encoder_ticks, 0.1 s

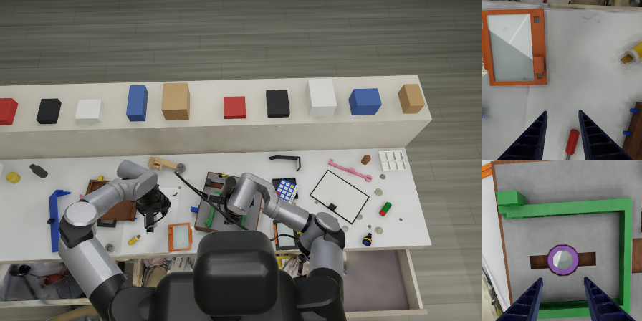R joints -54 -25 47 -96 -51 92 -100, 357 -13 93, 7 23 -97, 96 -26 1, 46. L joints -76 60 -91 -76 -77 -68 56, 361 275 69, -26 -3 -96, -8 100 -1, 37. Camera -1 -26 1341, 42 -2 -91, -4 -100 1
1429,1762,2587,956,1472,3093,910,46,1182,2732,1018,1186,1174,1271,2680,37

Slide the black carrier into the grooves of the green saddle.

1452,1715,2553,881,1459,3144,985,46,1182,2732,1018,1186,1174,1271,2680,37
